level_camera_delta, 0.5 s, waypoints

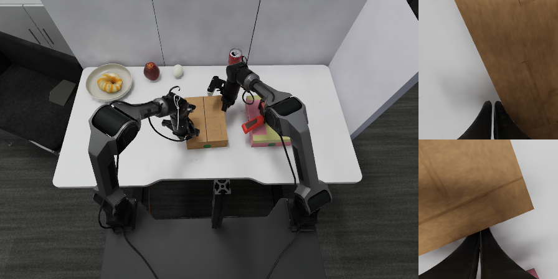R 78 883 617, -11 99 5, 35 -1 94, 0. L -100 885 467, 0 100 -1, 95 -1 -31, 0. Camera 934, 1 89 46, 100 -1 0

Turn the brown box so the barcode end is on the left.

R451502536507524513500 L562499473499512497500
